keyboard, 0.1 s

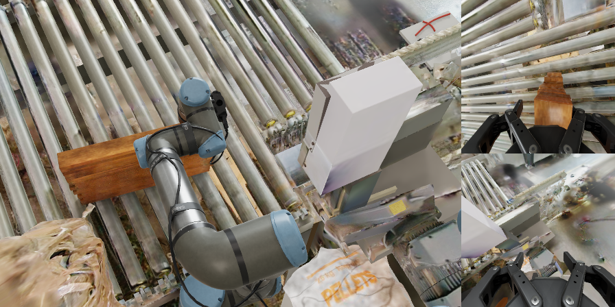R 651 1225 663, 9 87 48, 99 -1 -16, 87. L -118 1420 889, -8 97 24, 28 25 -93, 88. Camera 1640, 0 87 49, 100 0 0

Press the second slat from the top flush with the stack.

L> d1 r1 s4 k2 l1
